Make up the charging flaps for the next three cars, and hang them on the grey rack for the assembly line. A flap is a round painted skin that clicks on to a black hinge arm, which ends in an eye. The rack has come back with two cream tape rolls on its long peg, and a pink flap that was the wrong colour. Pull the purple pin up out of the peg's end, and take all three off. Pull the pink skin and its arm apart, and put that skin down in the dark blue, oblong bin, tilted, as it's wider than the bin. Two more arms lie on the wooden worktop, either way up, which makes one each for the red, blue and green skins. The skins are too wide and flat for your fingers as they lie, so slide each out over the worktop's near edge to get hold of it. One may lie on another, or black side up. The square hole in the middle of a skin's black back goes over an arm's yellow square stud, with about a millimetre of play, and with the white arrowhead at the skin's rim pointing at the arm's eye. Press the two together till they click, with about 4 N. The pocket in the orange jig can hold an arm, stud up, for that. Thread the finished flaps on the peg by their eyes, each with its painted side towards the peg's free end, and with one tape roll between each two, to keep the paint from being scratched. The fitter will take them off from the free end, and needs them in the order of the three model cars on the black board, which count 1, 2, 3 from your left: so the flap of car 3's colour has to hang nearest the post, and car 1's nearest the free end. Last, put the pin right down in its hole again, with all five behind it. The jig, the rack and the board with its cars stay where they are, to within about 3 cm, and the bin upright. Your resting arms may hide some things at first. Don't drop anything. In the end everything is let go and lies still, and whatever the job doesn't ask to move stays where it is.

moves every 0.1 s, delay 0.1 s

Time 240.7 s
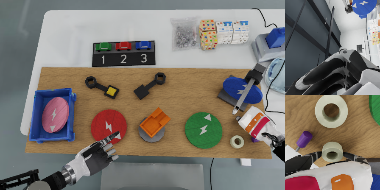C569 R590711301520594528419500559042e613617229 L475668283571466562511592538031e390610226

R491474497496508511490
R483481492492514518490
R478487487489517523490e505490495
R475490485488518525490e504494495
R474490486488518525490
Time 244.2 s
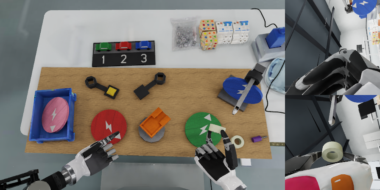C569 R549665286504462592457583536043e605636186 L475668283571466562511592538031e390610226

R517501506492516524490
R517499514496510515490
R517499521499505507490
R512499515
R504498505
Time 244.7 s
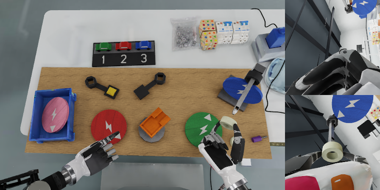C569 R557666291531476592441571538043e600640184 L475668283571466562511592538031e390610226

hold
hold
R502499504499501502490
R504497507498502504490
R506496510
R507497512
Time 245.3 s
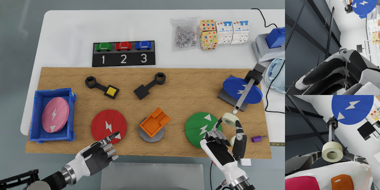C569 R559665293533478592439570538043e600641186 L475668283571466562511592538031e390610226

R509499513
R509499513
R505499507
R502499503
hold
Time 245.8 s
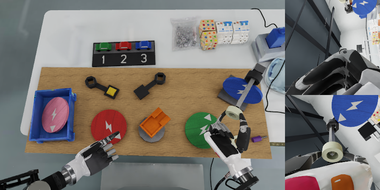C569 R562665298533478592439569538043e601641189 L475668283571466562511592538031e390610226

hold
R506499507
R510499515
R511499515
R508499512
R504501506
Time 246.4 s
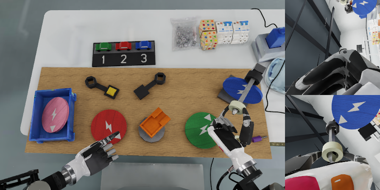C569 R565665302533479592439569538043e602641192 L475668283571466562511592538031e390610226

R502501502
R500501500500500500524
R500501500500500500524
R501501500500500500519
R500500500500500500506
